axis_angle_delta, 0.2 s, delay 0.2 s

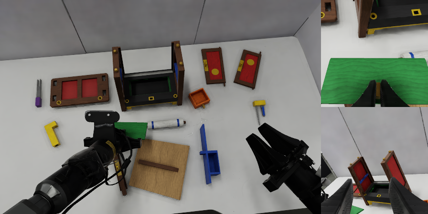R 262 -202 302, 84 55 1, 51 -76 -40, 40. L 347 95 108, 53 -19 -83, -15 -98 13, 5. Camera 156 6 760, 37 -4 -93, -9 -100 1

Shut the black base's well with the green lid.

right position: 0.0 0.0 0.0; rotation: 0.78 0.60 0.20 0.1; gripper: 4.0
left position: 1.2 -4.7 1.4; rotation: 0.63 -0.58 0.52 5.9; gripper: 0.0
